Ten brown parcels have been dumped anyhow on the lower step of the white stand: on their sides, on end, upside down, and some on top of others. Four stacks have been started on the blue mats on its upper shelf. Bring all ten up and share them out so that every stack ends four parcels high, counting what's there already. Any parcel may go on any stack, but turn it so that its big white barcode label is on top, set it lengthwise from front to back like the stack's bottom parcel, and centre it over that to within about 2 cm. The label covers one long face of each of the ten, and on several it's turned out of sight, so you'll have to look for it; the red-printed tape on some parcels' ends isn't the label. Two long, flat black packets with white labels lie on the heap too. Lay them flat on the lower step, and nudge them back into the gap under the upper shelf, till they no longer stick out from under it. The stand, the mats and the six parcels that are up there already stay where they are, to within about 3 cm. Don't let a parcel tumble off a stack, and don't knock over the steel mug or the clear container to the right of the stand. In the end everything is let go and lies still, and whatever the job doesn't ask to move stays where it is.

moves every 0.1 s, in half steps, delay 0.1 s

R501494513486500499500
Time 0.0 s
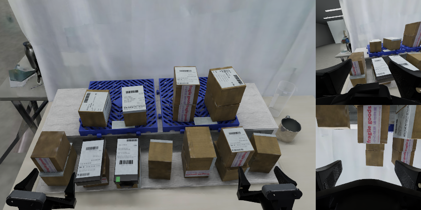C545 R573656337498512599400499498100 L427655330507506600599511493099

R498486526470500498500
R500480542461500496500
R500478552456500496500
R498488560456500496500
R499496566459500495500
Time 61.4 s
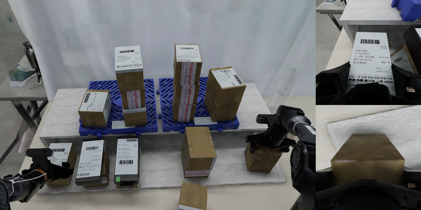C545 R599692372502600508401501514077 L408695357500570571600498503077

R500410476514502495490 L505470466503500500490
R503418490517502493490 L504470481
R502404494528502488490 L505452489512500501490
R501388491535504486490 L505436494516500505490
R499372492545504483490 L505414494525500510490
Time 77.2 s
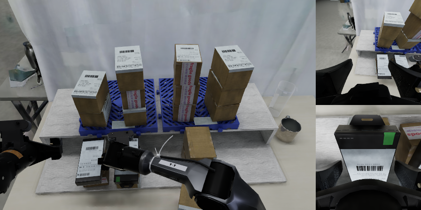C545 R472686358500590543400501498099 L420637343495561579600498508098

R499504512
R499500509
R499498509
R499500509
R499500509
R497498508
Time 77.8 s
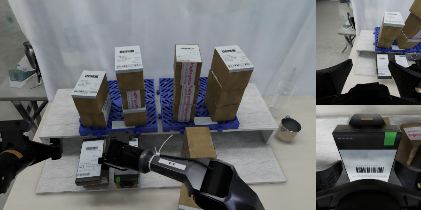C545 R473687359500591542400501498099 L420637343495561579600498508098

R496498505
hold
hold
hold
hold
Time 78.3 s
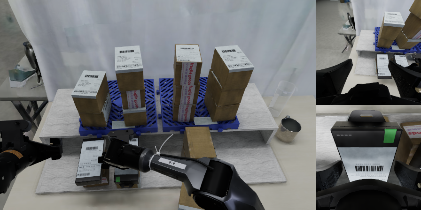C545 R472687360499591542400500497099 L420637343495561579600498508098

R500500500500500500461 L506506502501502498500
R500500500500500500461 L511512505505502496500
R500500500500500500475 L516518509506504495500
R500500500500500500484 L519516511510506493500
R500500500500500500485 L522516511514506491500
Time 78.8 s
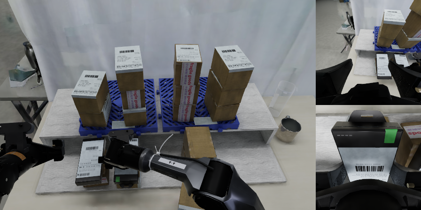C545 R472687360499591542400500497075 L421641344497560580600496507098

R500500500500500500485 L523516512516508492500
R503484485502498501485 L524518515517508490500
R506468472 L525520516517508490500
R523448462504496501490 L525518516515506489500
R537428455506492502490 L524518515515506489500
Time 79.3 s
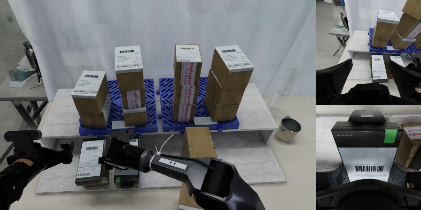C545 R473686357499591542400501496075 L426646347505553585599489501098

R536424464508492503490 L521512512513506492500
R546424477506490505490 L522510511512506494500
R561426485504486505490 L523510512509506494500
R569426486503482507490 L523514512509506494500
R550440492501486508490 L517512510506504495500
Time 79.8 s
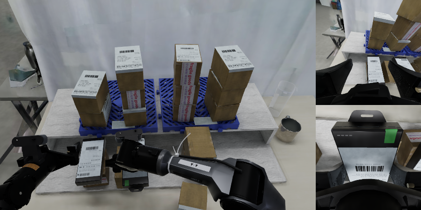C545 R483674351495591542401500488075 L430650349511546588598483496098

R551442495502486511490 L519514511506504495500
R558444495502486511490 L522516511505504494500
R570440496501484513490 L525520513505506494500
R551448497502488511490 L517516510504504495500
R554450497503488512490 L519514511
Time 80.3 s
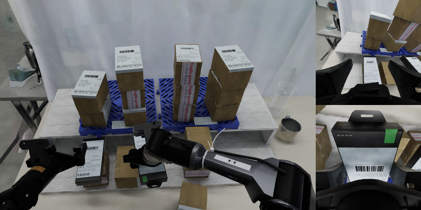C545 R495665350486591539402494480075 L434653351515542590598479493098

R560452496505486514490 L522516511502504497500
R574448497505486516490 L526518512504504495500
R554456497505488514490 L521514508
R556460498508490513490 L521514508
R561462497511490515490 L525514510501504496500
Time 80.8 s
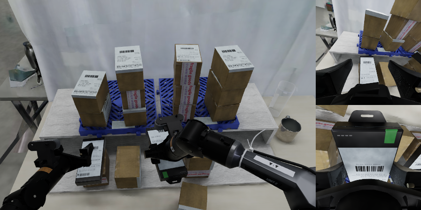C545 R507658349478590538404488473075 L438656352518539590597478490098

R576460498513490517490 L529518511
R556464498512492514490 L523512509
R556468498513494512490 L524512508
R563472498516498512490 L527512507501502498500
R579474500518498513490 L531516508
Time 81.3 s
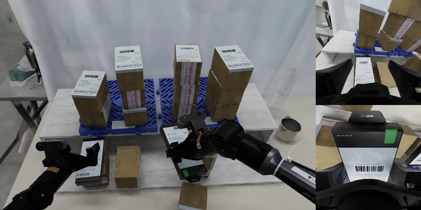C545 R521654348471586541406483469075 L443658354521538590596475488098

R556476501516498512490 L523512506
R556480501519500508490 L523512506
R562486500521504508490 L526514504499502502500
R578488502523506506490 L531516505
R556486504520504507490 L524512505
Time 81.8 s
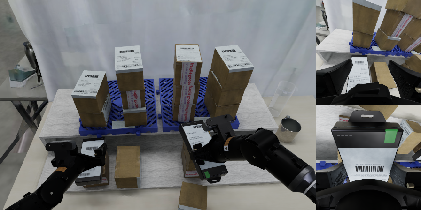C545 R537653348470582549406483470075 L448660355521538590596476488098

R556492504519506504490 L525512503498502503500
R563496506520510502490 L529512504
R577502506523514499490 L534514505498502503500
R554496504520510500490 L525506506
R553500506517510497490 L528502506500500503500
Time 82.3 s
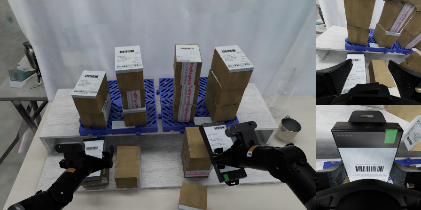C545 R551656348474578557404486476075 L452665356520541589597477488098

R560506509516514495490 L531504505499500504500
R575512509517518493490 L536506504
R551504507515512496490 L526502504
R550508509512510494490 L529504504499500504500
R557516514509512491490 L533506502499498504500
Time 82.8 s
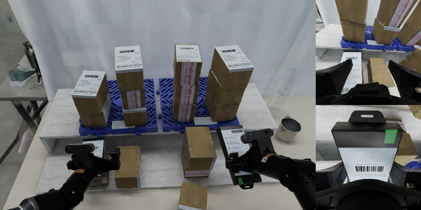C545 R563660348483577562402492483075 L457667356519543588597480489098

R571526514507516490490 L536510501498498506500
R552516513506512492490 L526506502
R549522514502510494490 L527506500499498504500
R554532517497510493490 L533508499498498506500
R566544518493512493490 L536512499499496509500
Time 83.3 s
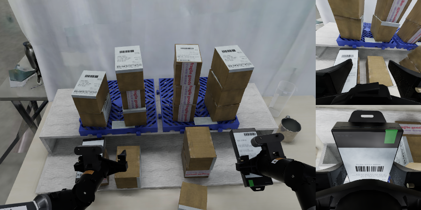C545 R575667349493578562400498492075 L462670355515546588598484492098

R548532515495510494490 L527508500499498504500
R547534517494506495490 L527510497501498506500
R550542519491506496490 L530512497500498507500
R561552522488504496490 L535514496500496507500
R543538519492504497490 L527508497499496504500
